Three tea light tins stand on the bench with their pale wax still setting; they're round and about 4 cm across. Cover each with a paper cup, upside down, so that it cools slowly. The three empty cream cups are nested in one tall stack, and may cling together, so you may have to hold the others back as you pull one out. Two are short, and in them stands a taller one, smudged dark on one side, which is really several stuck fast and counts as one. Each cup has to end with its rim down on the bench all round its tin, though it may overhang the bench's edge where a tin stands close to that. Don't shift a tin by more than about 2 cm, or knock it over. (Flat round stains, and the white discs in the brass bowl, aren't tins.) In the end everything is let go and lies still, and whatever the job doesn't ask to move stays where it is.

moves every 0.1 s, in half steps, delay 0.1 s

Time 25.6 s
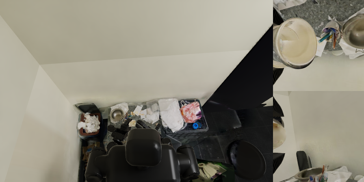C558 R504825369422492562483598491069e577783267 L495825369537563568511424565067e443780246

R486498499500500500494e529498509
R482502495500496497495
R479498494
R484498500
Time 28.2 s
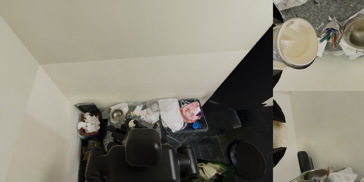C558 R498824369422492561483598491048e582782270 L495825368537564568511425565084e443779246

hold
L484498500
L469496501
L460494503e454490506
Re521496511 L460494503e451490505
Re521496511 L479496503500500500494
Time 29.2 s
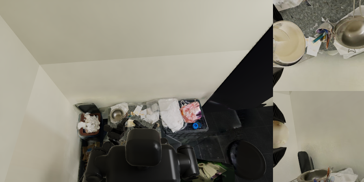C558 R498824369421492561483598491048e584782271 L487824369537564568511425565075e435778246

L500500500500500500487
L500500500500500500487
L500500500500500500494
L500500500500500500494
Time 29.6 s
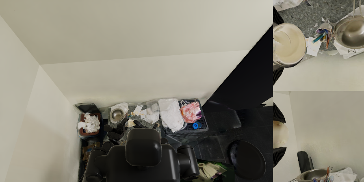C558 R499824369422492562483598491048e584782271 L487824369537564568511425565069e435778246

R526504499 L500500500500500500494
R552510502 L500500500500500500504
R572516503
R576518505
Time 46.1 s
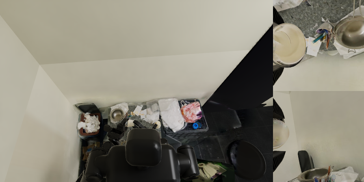C558 R497825368422493562483598490063e584782272 L487824369537564568511425565069e432777248

R492494499503500500494
R494492500501500502487
R496492501501500502487
R496494501501500502487
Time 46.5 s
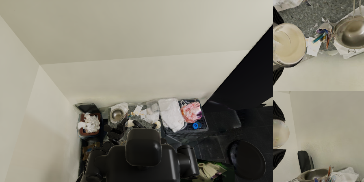C558 R496824368422493562483598491054e585782273 L487824369537564568511425565069e432777248

R496496501500500500487
R497496500500500500487
R497496500500500500494
R497498500500500500494
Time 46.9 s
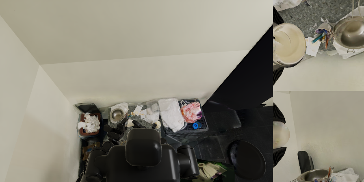C558 R496824369422492562483598491048e585782272 L487824369537564568511425565069e432777248

R497498500500500500494
R499498498500500500504
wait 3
L503500500500502500516
L503500500500502500516
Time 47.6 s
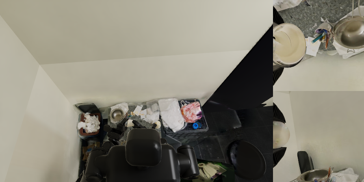C558 R496824369422493562483598491048e585782272 L487824369537564568511425565070e432777248

L500500500500500500513
L496502501500498500505
L496502501
L497502500
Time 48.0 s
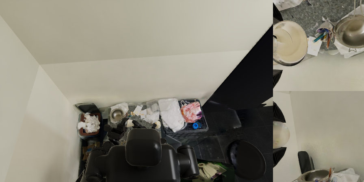C558 R496824368422492562483598491048e585782272 L488824369538563568511424564084e431777248

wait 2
L482500500
L466500501
L456500501
L457498500
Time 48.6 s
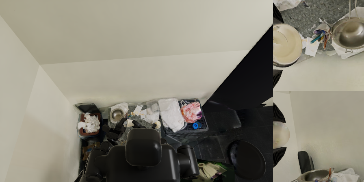C558 R496824368422492562483598491048e585782272 L484824369538563567511425565084e429776248

Re511498512 L475498498500500500494
Re511498512 L492498499500500500494
R496500498 L502496499500500500487
L500496500500500500487
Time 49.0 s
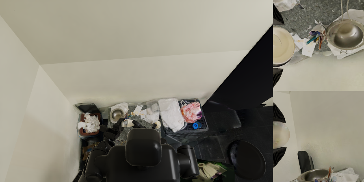C558 R496824368422493562484598491048e587782273 L479824368538564567511425565079e426774247

L500498500500500500487
L500500500500500500487
L500500500500500500487
L500500500500500500494
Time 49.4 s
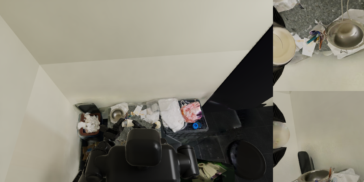C558 R496823368422492562483598491048e587782273 L479824368538564567511425565071e426774247

L500500500500500500494
R527504500 L500500500500500500494
R552510502 L500500500500500500504
R571514502
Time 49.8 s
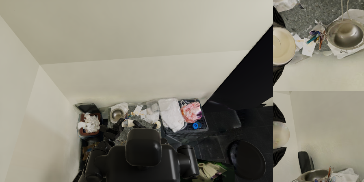C558 R499824368422492562483598491048e589781273 L479824368538564567511425565071e426774247

R572516500
R567514500
R556516485501498483500
R549518471504496468500
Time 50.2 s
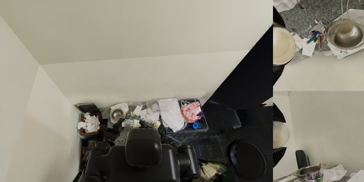C558 R513827368421494561486599491048e597778273 L479824368538564567511425565071e426774247

R545516460505496461500
R540512457505498461500
R537512457507498462500
R537512457507496462500
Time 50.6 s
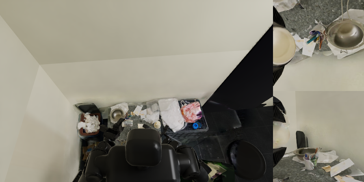C558 R522831361421515560514599494048e607773265 L479824368538564567511425565071e426774247

R538512459504496462500
R538512459504496462500
R538512459507496462500e528470459
R538512459507496462500e524470460
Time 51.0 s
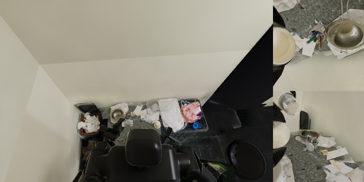C558 R530835352427534559542591499048e616766257 L479824368538564567511425565071e426774247

R539514460505498463500
R539512460505498463500
R540514457505496461500
R538512459505496461500
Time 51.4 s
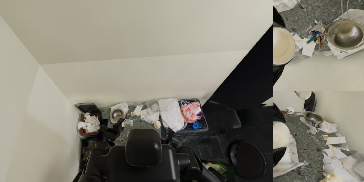C558 R539839344438552559566575503048e620760251 L479824368538564567511425565071e426774247

R538512459504498462500
R535514456504498462500
R535514456505496463500
R535514456505496463500
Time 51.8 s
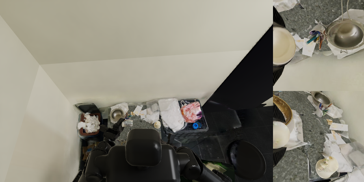C558 R548842336454565560585553507048e624754247 L479824368538564567511425565071e426774247

R537516457504496462500
R535514456502496463500
R532512458502496466500e496490477
R526512463503498470500e493494477
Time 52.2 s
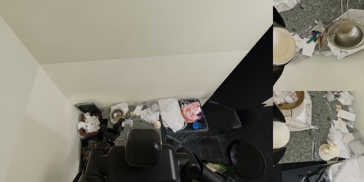C558 R556846328472574562596527511048e626751245 L479824368538564567511425565071e426774247

R523510475503500476500
R511504485501498489500
R507504486501498492500
R512504487502500487500
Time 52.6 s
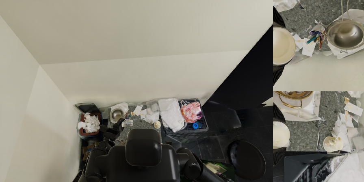C558 R560847324482576563598513513048e625750242 L479824368538564567511425565071e426774247

R510506484501500489500
R508504485499498490500
R511504488501498489500
R509504489502500490500
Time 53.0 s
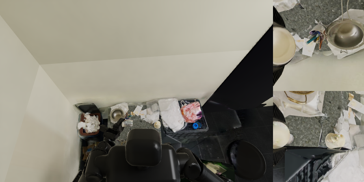C558 R563848321488576563599505513048e625750242 L479824368538564567511425565071e426774247

R508504488501500492500
R506504489500500494500
R503502495
hold
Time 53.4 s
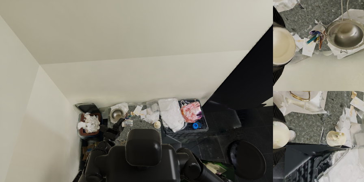C558 R564849320491576564599500514048e625750241 L479824368538564567511425565071e426774247

hold
hold
R496510525499500498500
R492522555497500500500
R490522570498500501500
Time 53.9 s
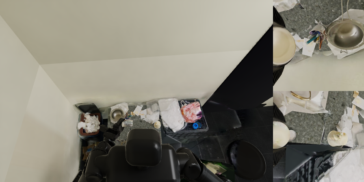C558 R564851322492577563599500514048e624752242 L479824368538564567511425565071e426774247

R497512545
R498518531
R497530524
R496530525497500500500
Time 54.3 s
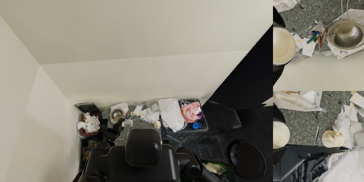C558 R562855331491577563599500514048e620758246 L479824368538564567511425565071e426774247

R498520515
R499516508
R500520500
R498518501
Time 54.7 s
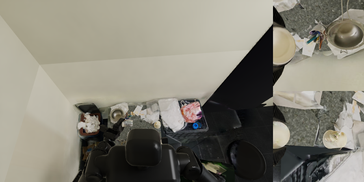C558 R562859333491578562599500514048e618761248 L479824368538564567511425565071e426774247

R498516501
R500514503
R501514502
R498514501e486508493
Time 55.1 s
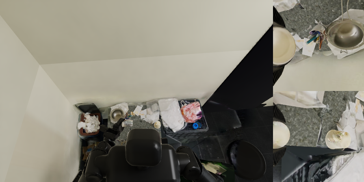C558 R562863333491578562599500514048e616763248 L479824368538564567511425565071e426774247

R498510501e488508492
R503504500
R504504499
R503504497
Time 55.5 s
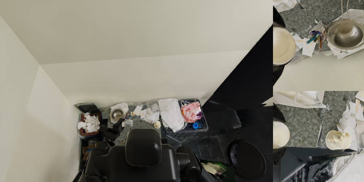C558 R562864334491578562599501514048e614764247 L479824368538564567511425565071e426774247

R503504497
R504504499
R504502499
R504502499
R503504497
R503504497500500500521
R504502499500500500521
R503500500500500500516
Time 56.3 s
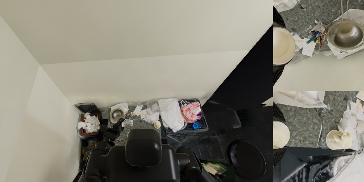C558 R562864333491578562599500514056e614764247 L479824368538564567511425565071e426774247

R500498503500500500506
hold
R497498503
hold
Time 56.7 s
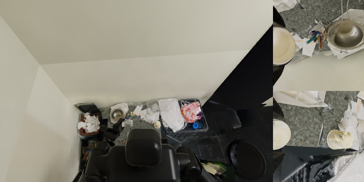C558 R562864333491578562599500514067e615763247 L479824368538564567511425565071e426774247

hold
R498470501500504516500
R497442500499506530500
R498436504501508534505
R491440508499508535505
R478452517499506535500
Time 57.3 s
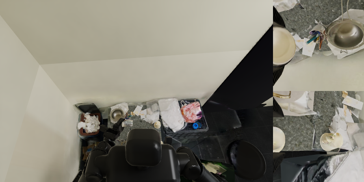C558 R560854334478575562597521509069e620758245 L479824368538564567511425565071e426774247

R468460528501506534500
R458468534499508535500
R452472539499508535500
R452474542501508534500e469528498
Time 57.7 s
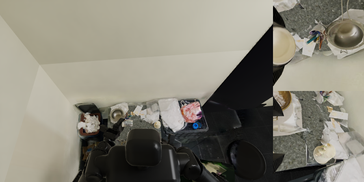C558 R553846339462568563588546504071e620757244 L479824368538564567511425565071e426774247

R454478538499508535500e466530498
R454476538499508535500
R455478540499508535500
R452478539499508535500
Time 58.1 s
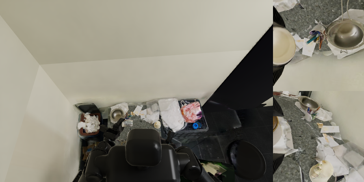C558 R542840347449556565573568499071e614763245 L479824368538564567511425565071e426774247

R452478539499508535500
R449476539499506535500
R449478536499506535500
R451478538499508535500
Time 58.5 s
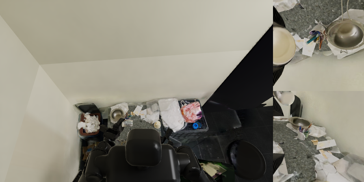C558 R532834356439541568552585496071e607769248 L479824368538564567511425565071e426774247

R449480536498508537500
R448478538498506537500
R449480536499506535500
R447480533499506535500
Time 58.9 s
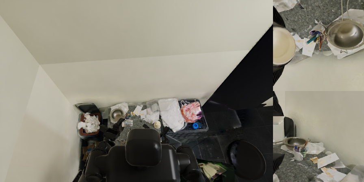C558 R521829364434524571527596493071e598775252 L479824368538564567511425565071e426774247

R444482530498506537500
R439486519498508537500
R436494509499508535500
R438500499497504524500
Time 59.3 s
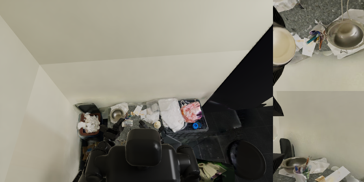C558 R510824369434506575500600492071e588780257 L479824368538564567511425565071e426774247

R449502500498502510500e482508521
R457498500500500506500e494504521
R471500494
R478502496498500501494
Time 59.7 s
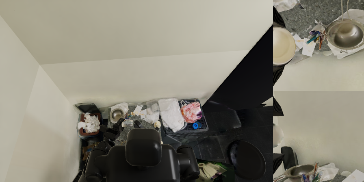C558 R500824369435501576492599491071e582781260 L479824368538564567511425565071e426774247

R477502499500500500494
R475500496500498500492e507502520
R483502499500500500494e514500522
R480502496
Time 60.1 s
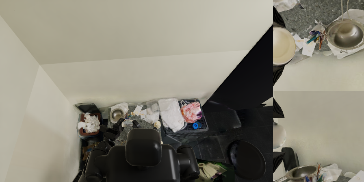C558 R497824369435501576491599491065e581782262 L479824368538564567511425565071e426774247

R480500496
R483500499
R485502498e507500517
R490504498499500498494e512500516
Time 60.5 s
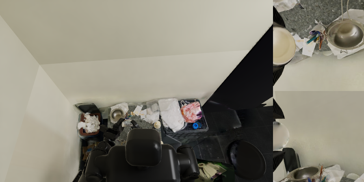C558 R494823369435501576491599491063e581782264 L479824368538564567511425565071e426774247

R493504495500498500494
R497502497500498500487
R500502497500498500487
R500502497499500498487
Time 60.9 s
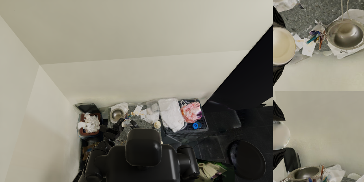C558 R493823369435501576491599491053e583782266 L479824368538564567511425565071e426774247

R499502498500500500487
R499502498500500500487
R499502498500500500494
R499500498500500500494
